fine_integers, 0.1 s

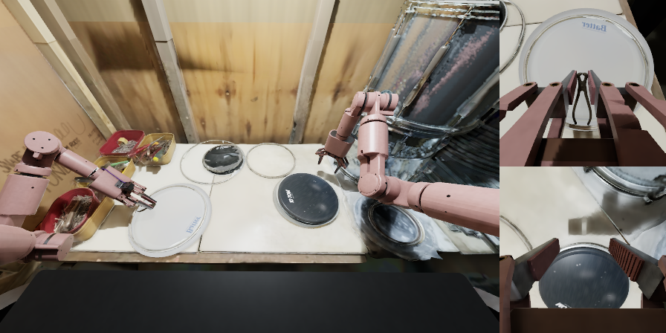R 590 -351 82, 11 -9 -99, -67 -74 -1, 71. L 405 387 62, -8 -60 -80, -99 13 0, 17. Base. Camera 59 1 643, 69 0 -73, 1 -100 0
58964,-35103,8210,28869,-11101,2059,7146,40507,38707,6241,17060,-19539,5787,1737,0,0,0

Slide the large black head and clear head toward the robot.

58983,-35111,8219,28862,-11128,2064,7196,41500,42273,6195,17050,-19540,5795,1361,-3,17,5
